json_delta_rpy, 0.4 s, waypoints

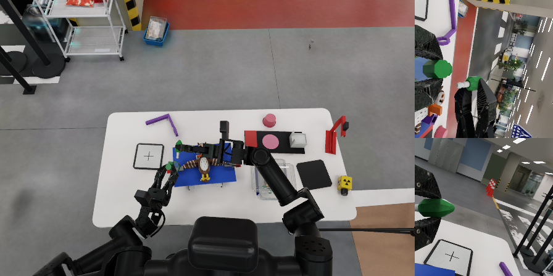R 495 141 229, 25 93 -25, 32 -33 -89, 27. L 428 177 185, 95 -30 -11, -27 -93 26, 26. Camera 1 41 1280, 45 -2 -89, -3 -100 1

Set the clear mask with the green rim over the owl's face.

{"right": {"position": {"x": -2.8, "y": 30.2, "z": -7.3}, "rotation": {"roll": 0.0, "pitch": -0.1, "yaw": 1.5}, "grip": 0.00}, "left": {"position": {"x": 0.1, "y": 0.2, "z": 0.1}, "rotation": {"roll": 0.1, "pitch": 0.0, "yaw": 0.0}, "grip": 0.00}}
